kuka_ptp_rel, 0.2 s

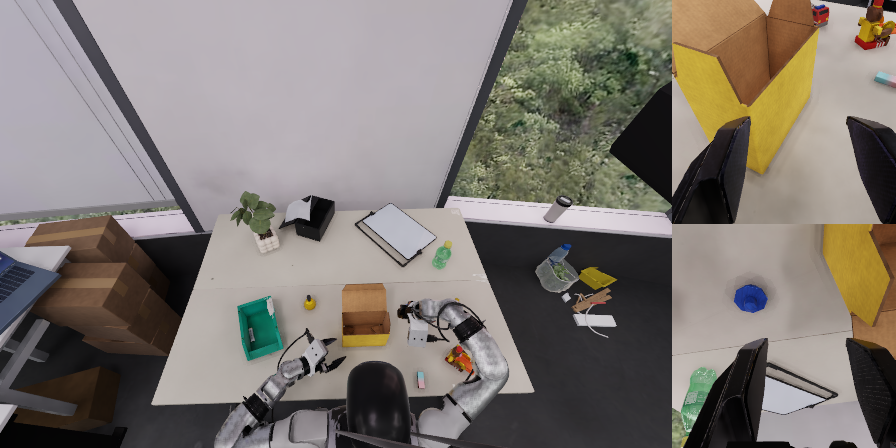R joints -111 -72 86 8 -4 -52 69, 310 -133 181, 33 10 -94, 2 99 11, 44. L joints 13 71 5 -46 -59 16 -21, 214 80 135, 49 -80 -34, -85 -53 2, 55. Camera -57 70 1039, 65 3 -76, 3 -100 -1

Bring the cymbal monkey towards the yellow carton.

R: PTP_REL {A1 2.06, A2 -1.96, A3 0.72, A4 3.30, A5 -0.21, A6 -3.21, A7 -1.35}
R: GRIP(44.8)
L: PTP_REL {A1 0.37, A2 1.73, A3 -0.73, A4 0.19, A5 -0.46, A6 -1.86, A7 0.68}
L: GRIP(55.4)
